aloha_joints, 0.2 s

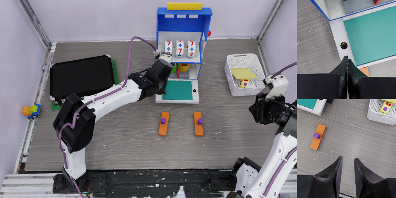R joints -38 44 58 -64 -41 -38, 197 -336 250, 79 22 -57, 27 -96 0, 19. L joints -47 108 84 -25 -20 -21, 364 -18 140, 67 -23 -71, -31 -95 1, 0. Camera -168 15 970, 49 1 -87, -1 -100 -2
[-0.817, 1.883, 1.473, -0.432, -0.342, -0.364, 0.00, -0.669, 0.770, 1.017, -1.109, -0.721, -0.658, 0.21]

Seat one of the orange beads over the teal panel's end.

[-0.884, 1.814, 1.361, -0.402, -0.441, -0.466, 0.24, -0.669, 0.770, 1.017, -1.109, -0.721, -0.658, 0.22]
